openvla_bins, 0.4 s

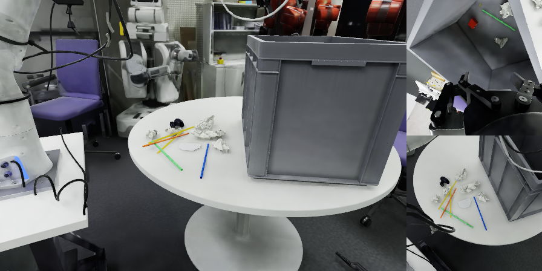R 257 -381 749, 49 74 47, -68 -2 73, 86. Camera 458, 0 -91 -41

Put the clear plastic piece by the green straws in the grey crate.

107 98 109 128 128 128 255
